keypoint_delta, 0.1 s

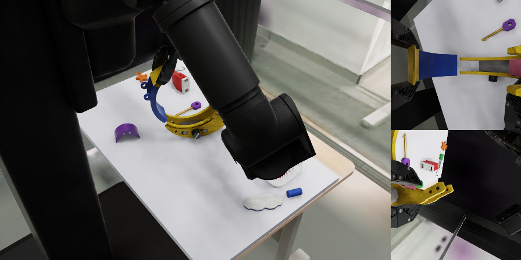R 96 714 963, -17 15 97, 90 -37 22, 34. L -101 662 940, -40 91 -12, 25 -1 -97, 61. Camera 898, 0 68 73, 100 0 0

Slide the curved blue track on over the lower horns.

R500500500531487508469513493 L507504493480498542502496463
